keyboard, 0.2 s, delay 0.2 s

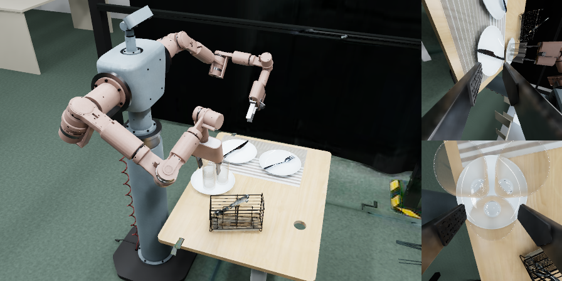R -5 1015 1272, 12 97 22, 87 0 -49, 82. L 201 1005 1676, -34 55 -76, -24 -83 -50, 30. Camera 1123, 0 56 83, 100 0 0

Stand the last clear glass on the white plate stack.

R> r11
